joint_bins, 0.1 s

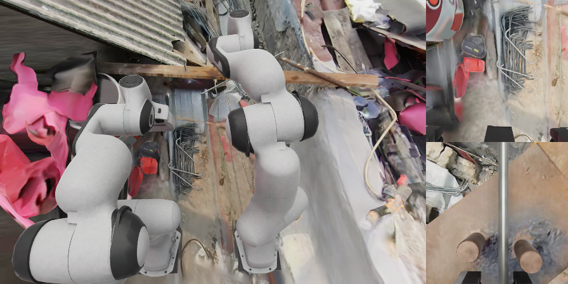R joints 33 14 -29 -102 1 116 112, 623 -154 456, 4 -9 -99, -88 -47 1, 24. L joints 0 -37 1 -158 1 120 45, 334 214 418, 0 1 -100, 0 -100 -1, 78. Camera -192 -11 1216, 51 -2 -86, -3 -100 1

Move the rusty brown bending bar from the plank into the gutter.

128 128 128 129 128 127 128 84 128 128 128 128 128 128 128 255
